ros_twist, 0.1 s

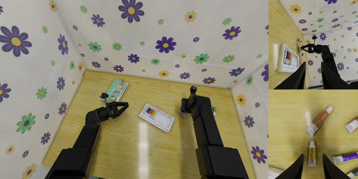R 468 -272 36, 20 -5 -98, -23 -97 0, 36. L 458 65 115, 37 -93 7, -16 1 99, 29. Base. Camera 214 28 678, 51 -1 -86, 0 -100 1

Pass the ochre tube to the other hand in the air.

right_twist: {linear: {x: 0.014, y: -0.004, z: -0.013}, angular: {x: -0.02, y: -0.06, z: 0.00}}
right_gripper: {position: 0.036}
left_twist: {linear: {x: 0.000, y: 0.000, z: 0.000}, angular: {x: 0.00, y: 0.00, z: 0.00}}
left_gripper: {position: 0.029}
cmd_vel: {linear: {x: 0.000, y: 0.000}, angular: {z: 0.00}}
